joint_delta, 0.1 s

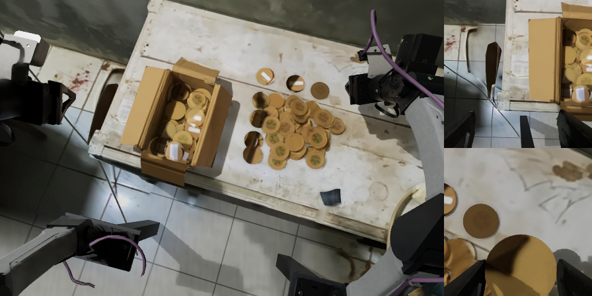R joints 3 125 104 -42 -7 -19, 529 -259 112, 44 15 -89, 39 -92 4, 54. L joints 12 73 90 -78 6 11, 273 353 311, 48 0 -88, 0 -100 0, 65. Camera 148 3 787, 20 6 -98, 24 -97 -1

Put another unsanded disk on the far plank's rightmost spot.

R482543440613489473495 L500500500500500500499
